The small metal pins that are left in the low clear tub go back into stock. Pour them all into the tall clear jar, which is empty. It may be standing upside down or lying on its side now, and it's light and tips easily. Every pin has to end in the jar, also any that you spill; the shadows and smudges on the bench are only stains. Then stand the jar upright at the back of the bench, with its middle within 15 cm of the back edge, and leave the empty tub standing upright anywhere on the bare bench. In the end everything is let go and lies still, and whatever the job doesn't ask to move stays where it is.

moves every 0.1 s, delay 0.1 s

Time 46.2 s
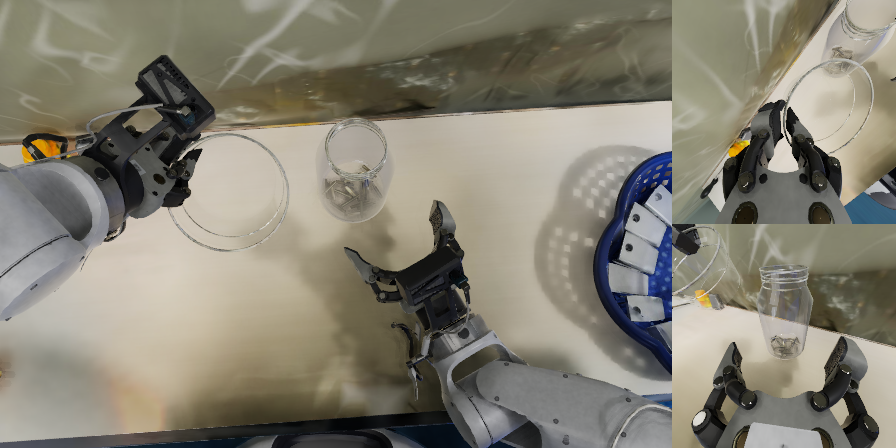C575 R515677298451499587587499549120e612643218 L460657310535577554567519429002e378619225

L501535492483499497499
L500535492484499497499
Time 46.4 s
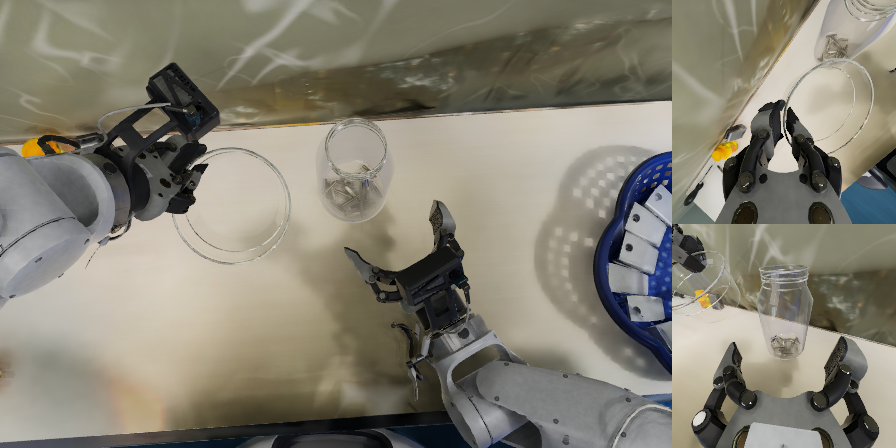C575 R515677298451499587587499549120e612643218 L460664308537582544568509427002e380622226

L501536491484500497499
L500537490483500498499
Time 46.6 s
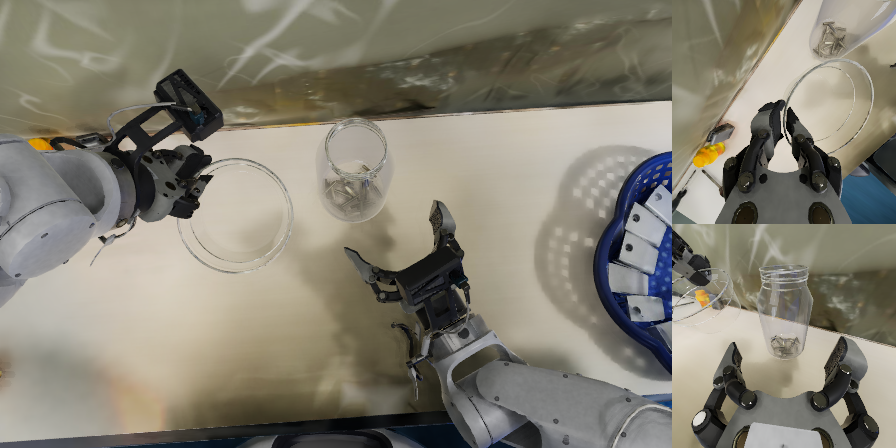C575 R515677298451499587587499549120e612643218 L460669307538585537568502427002e381624227

L500522494490500499499
L500519496492499499499
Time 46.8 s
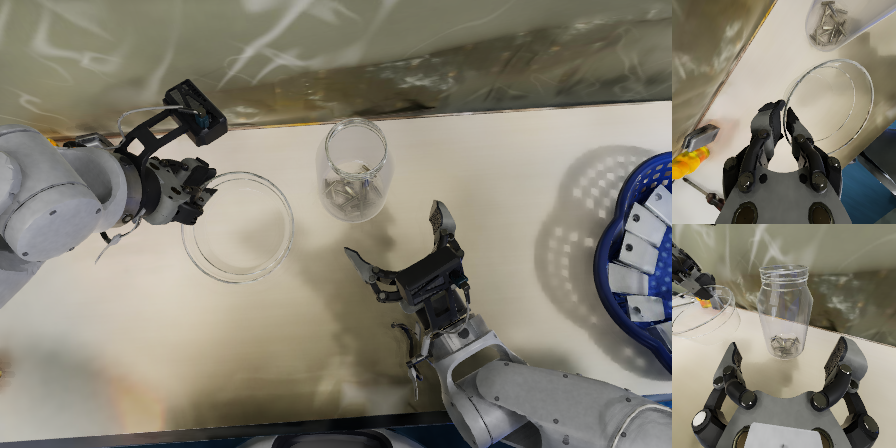C575 R515677298451499587587499549120e612643218 L460676305539588527568492427002e383626229

L501520495491500498499
L500523495491500498499
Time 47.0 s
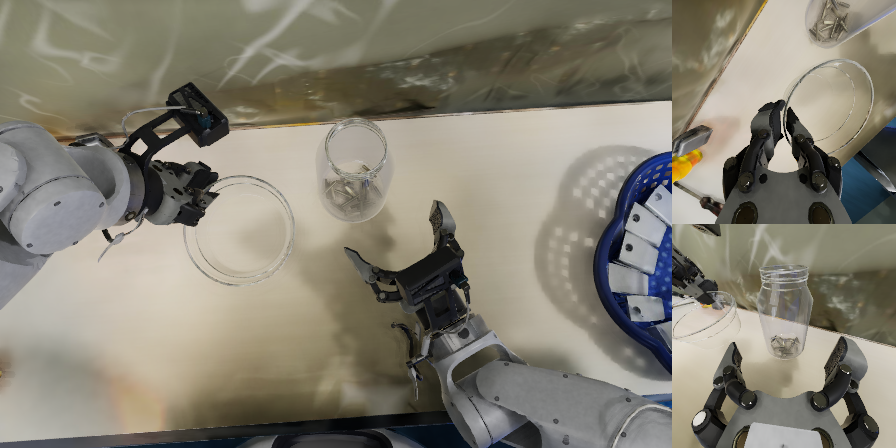C575 R515677298451499587587499549120e612643218 L461680304540589522568487428002e384627230

L500514497495499499499
L500511497495499500499
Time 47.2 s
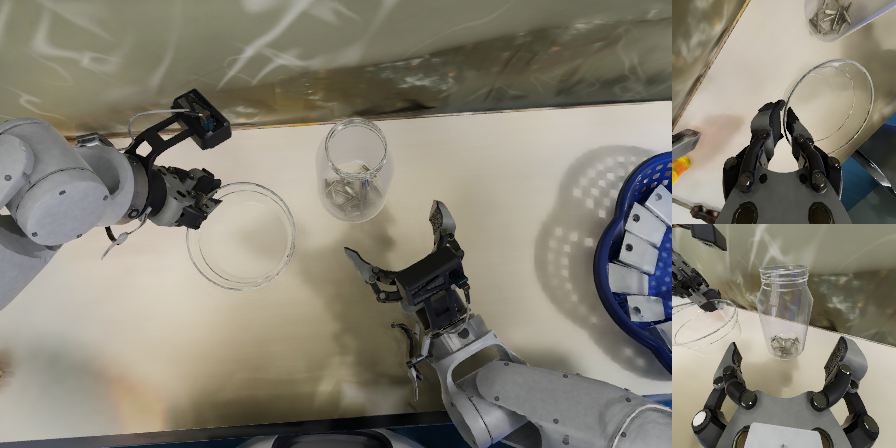C575 R515677298451499587587499549120e612643218 L461682304541589519568484428002e385628230

L500511497495500500499
L500511498496500499499
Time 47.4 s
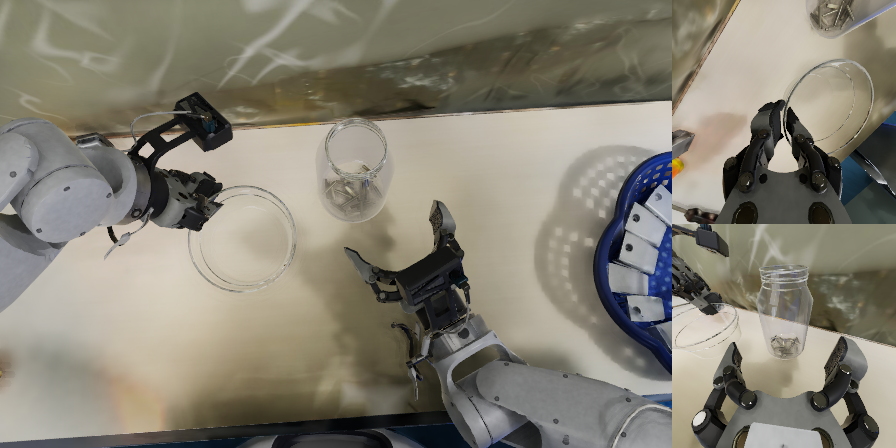C575 R515677298451499587587499549120e612643218 L461685303541590515568481429002e386629231

L500509499497500499499
L500509498497500500499
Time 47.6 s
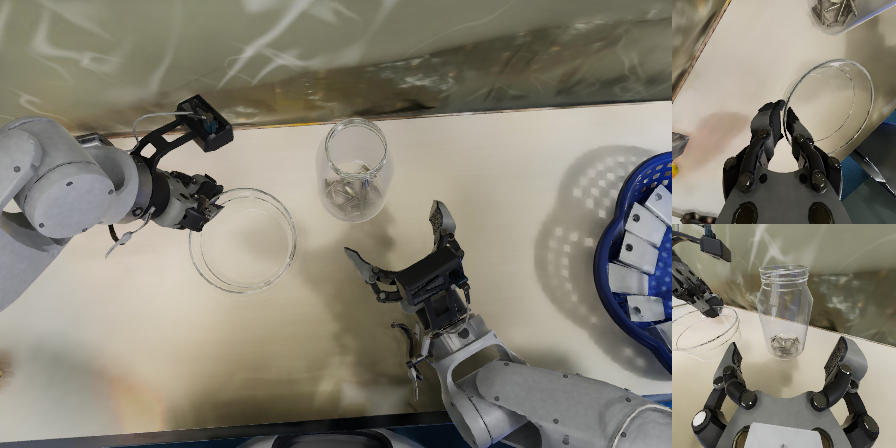C575 R515677298451499587587499549120e612643218 L461686303542590514568480429002e386629231

L501506499e500495503
L501506499498500500499e500495503
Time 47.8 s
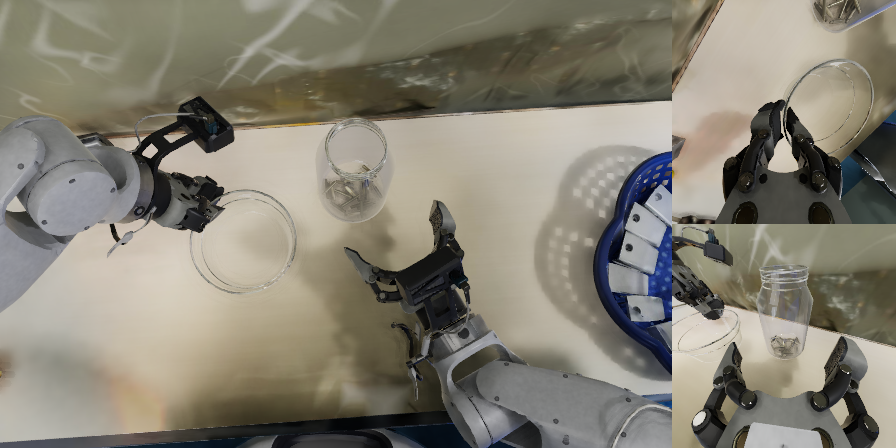C575 R515677298451499587587499549120e612643218 L461688302542590512568478430002e387629232

L499506501
L499506501499500499499
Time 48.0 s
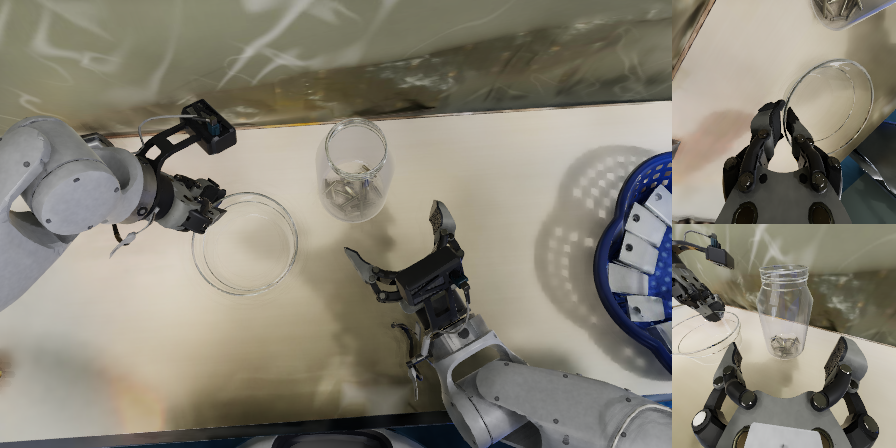C575 R515677298451499587587499549120e612643218 L461689302541590511568478430002e387628232

L500503500
hold
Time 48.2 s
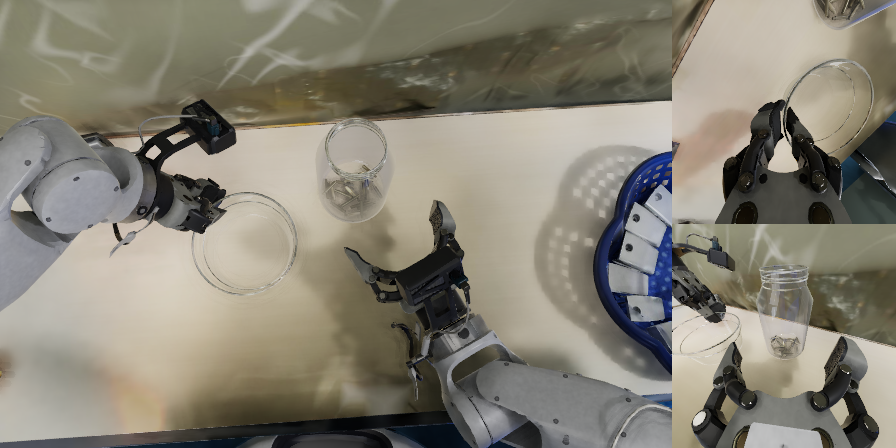C575 R515677298451499587587499549120e612643218 L461690303542590511568477430002e387628233

hold
hold
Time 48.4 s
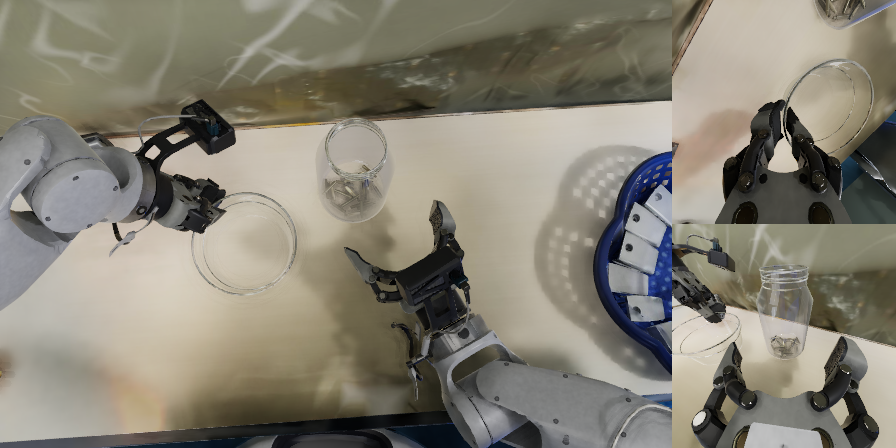C575 R515677298451499587587499549120e612643218 L461690303542590511568477430002e387629233

L500500499499500500539
L500500499499500500539
L497495500500500500530
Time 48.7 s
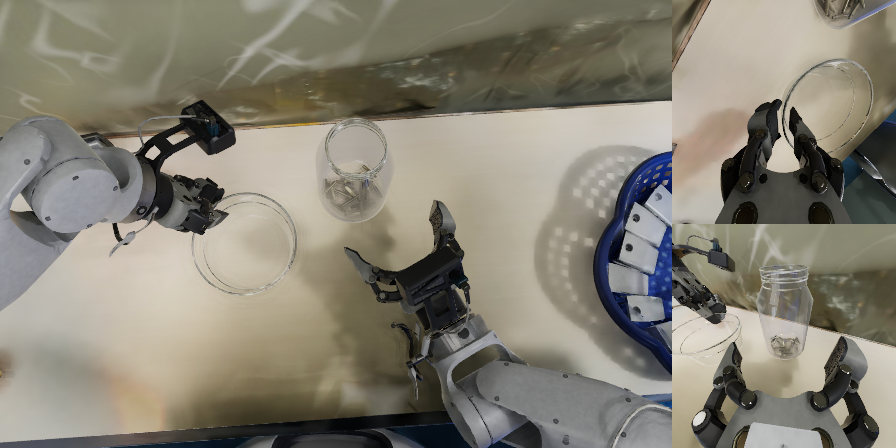C575 R515677298451499587587499549120e612643218 L461690302542590510568476430029e387628232

L496489499500500500511
L492477499
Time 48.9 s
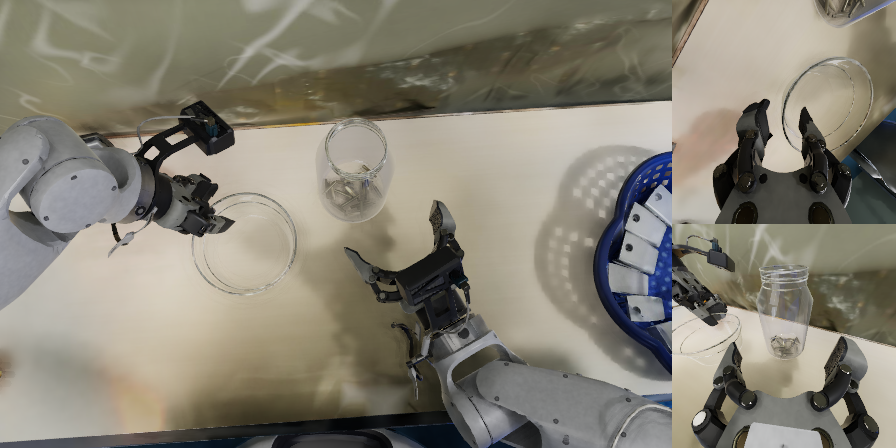C575 R515677298451499587587499549120e612643218 L460689302542590510568476430039e386628232

L490469499
L490465501
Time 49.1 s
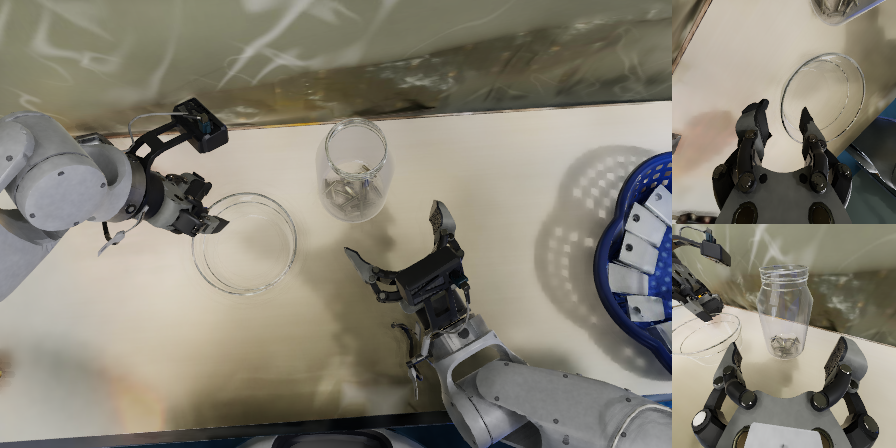C575 R515677298451499587587499549120e612643218 L458683301542590509568476430040e385626232

L492465501
L495471501e493482501
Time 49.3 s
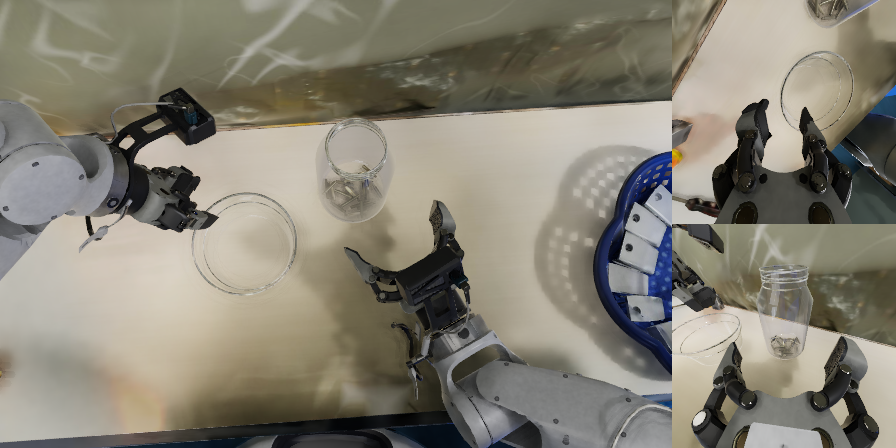C575 R515677298451499587587499549120e612643218 L457678301542590509568476430040e383624231

L497478501e494482501
L498490500
